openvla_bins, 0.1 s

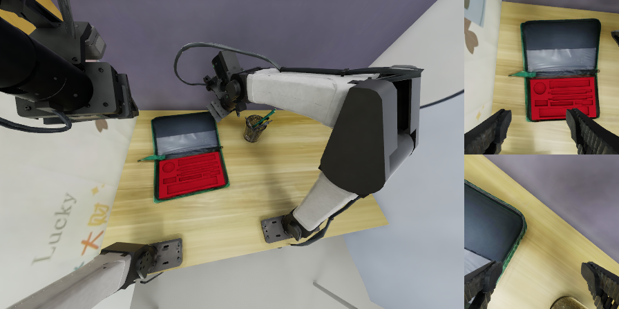R -37 -192 531, -27 -13 95, 77 -63 13, 75. L -223 -82 248, -18 1 98, 98 -12 18, 50. Camera 518, 9 -47 -88

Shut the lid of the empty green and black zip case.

124 130 132 123 119 137 239 128 128 128 128 128 128 158
